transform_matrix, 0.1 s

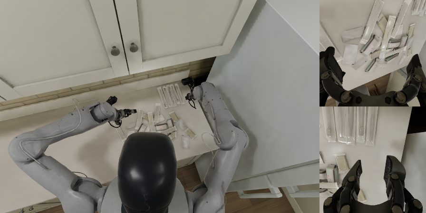R 630 -234 132, 38 17 -91, 41 -91 0, 44. L 456 162 153, 35 -36 -86, 34 -81 48, 121. Camera 22 -35 1120, 47 0 -88, 5 -100 2
right matrix: 0.827 0.411 0.384 0.630 0.373 -0.912 0.171 -0.234 0.421 0.002 -0.907 0.132; gripper: 0.044
left matrix: 0.873 0.340 0.349 0.456 0.460 -0.810 -0.364 0.162 0.159 0.479 -0.864 0.153; gripper: 0.121

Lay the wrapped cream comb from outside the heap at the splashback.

right matrix: 0.828 0.409 0.384 0.630 0.372 -0.912 0.171 -0.234 0.420 0.001 -0.908 0.132
left matrix: 0.846 0.469 0.254 0.435 0.516 -0.840 -0.167 0.183 0.135 0.272 -0.953 0.097
